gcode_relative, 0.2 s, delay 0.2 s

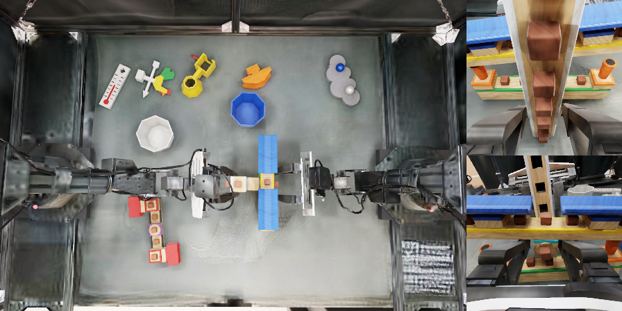R -4 -83 84, -4 97 -24, 99 1 -12, 38. L -2 -1 79, 0 -87 -50, -100 1 -1, 38. Camera -8 10 864, 10 -1 -100, 1 -100 1

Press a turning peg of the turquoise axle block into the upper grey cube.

T1 G91 G1 X-0.3 Y0.1 Z0.2 A0.1 B0.2 C0.0 S55.7
T2 G91 G1 X-0.3 Y-0.1 Z0.3 A-0.2 B0.0 C0.0 S55.2
